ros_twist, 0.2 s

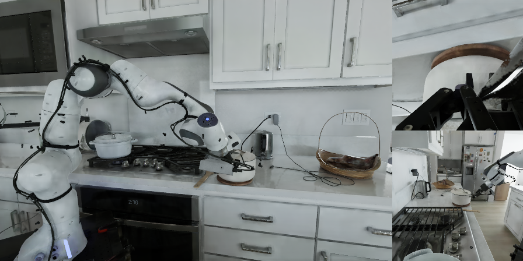R 655 -174 84, 57 32 -76, -49 87 0, 23. Camera 79 -820 398, 52 84 -14, 85 -53 -1

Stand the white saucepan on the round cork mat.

twist: {linear: {x: -0.002, y: -0.001, z: 0.000}, angular: {x: 0.00, y: 0.00, z: 0.01}}
gripper: {position: 0.000}
